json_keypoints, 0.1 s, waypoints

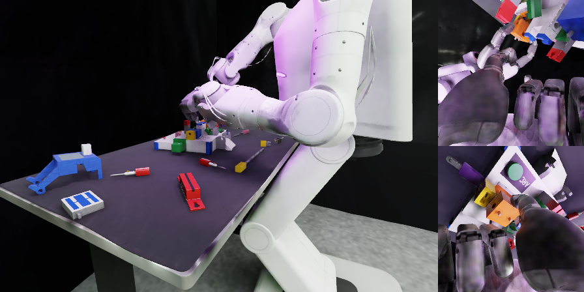R 481 -48 91, -13 -3 -99, -97 -19 13, 39, tips -41 -71 201, -39 -118 200, -18 -75 99, 1 -78 90, 19 -87 80. L 462 33 153, 31 -79 -52, 95 25 18, 53, tips -49 66 200, -48 129 200, -17 75 101, 3 76 93, 21 82 84. Camera -30 775 243, 47 -85 -26, -88 -48 0
{"right": {"points": [496.2, -44.2, 209.5, 509.4, -42.4, 86.6, 452.0, -53.8, 94.5], "thumb": [-41.2, -70.7, 200.7], "index": [-38.6, -118.4, 199.6], "middle": [-17.5, -74.6, 98.9], "ring": [1.1, -78.3, 90.5], "little": [19.4, -86.6, 80.0]}, "left": {"points": [424.6, 128.5, 215.6, 496.7, 42.5, 159.6, 427.5, 24.0, 146.3], "thumb": [-49.4, 66.0, 199.6], "index": [-48.0, 128.7, 200.4], "middle": [-16.6, 74.8, 100.8], "ring": [2.7, 75.8, 92.7], "little": [20.6, 82.5, 84.2]}}

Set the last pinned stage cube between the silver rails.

{"right": {"points": [497.5, -43.0, 204.2, 504.5, -42.8, 82.1, 458.4, -52.4, 88.7], "thumb": [-41.2, -70.6, 200.7]}, "left": {"points": [424.4, 128.7, 216.1, 497.9, 43.0, 160.7, 426.7, 23.7, 146.8], "thumb": [-49.1, 66.8, 199.5], "index": [-47.5, 127.6, 200.3], "ring": [2.8, 75.7, 92.8]}}
